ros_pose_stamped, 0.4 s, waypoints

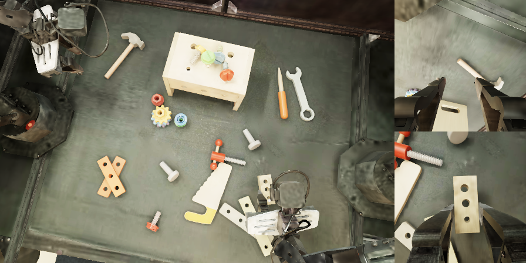R -87 -180 49, 58 17 -79, 26 -97 -1, 30. L 152 341 115, 11 -29 -95, 94 35 0, 42. Camera -104 -7 695, 21 4 -98, 17 -99 0
right_pose: {position: {x: -0.0870, y: -0.1804, z: 0.0488}, orientation: {x: -0.939, y: -0.123, z: -0.317, w: 0.048}}
right_gripper: {position: 0.0300}
left_pose: {position: {x: 0.1524, y: 0.3412, z: 0.1154}, orientation: {x: 0.565, y: 0.810, z: -0.087, w: 0.127}}
left_gripper: {position: 0.0420}

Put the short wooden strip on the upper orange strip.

right_pose: {position: {x: -0.0941, y: -0.0391, z: 0.0743}, orientation: {x: -0.880, y: -0.338, z: -0.308, w: 0.127}}
right_gripper: {position: 0.0000}
left_pose: {position: {x: 0.1523, y: 0.3414, z: 0.1154}, orientation: {x: 0.566, y: 0.810, z: -0.087, w: 0.128}}
left_gripper: {position: 0.0416}
